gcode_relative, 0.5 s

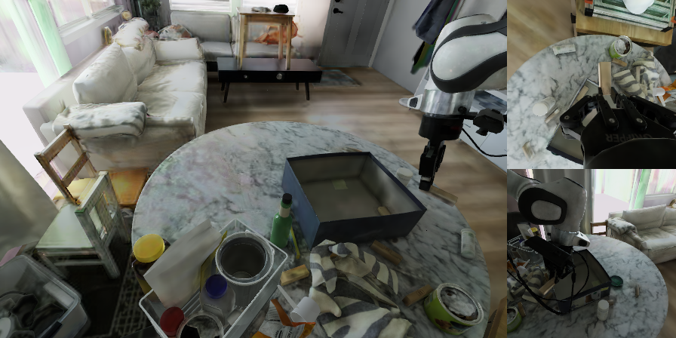R 422 -200 203, -29 15 -95, -6 98 18, 25. Camera 373 423 585, 56 -54 -63, -65 -75 5

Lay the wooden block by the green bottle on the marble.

G91 G1 X-15.5 Y-43.6 Z-30.9 A0.2 B-0.1 C8.5 S0.0
